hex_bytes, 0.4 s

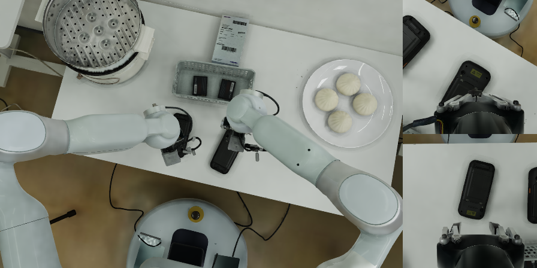R 106 1148 163, 0 100 -1, -96 1 26, 59. L -106 1192 131, 0 100 1, -95 1 -30, 0. Camera 1233, -1 99 13, 100 1 0

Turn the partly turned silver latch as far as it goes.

8008008008008008005707E68288097F98044E9FFF
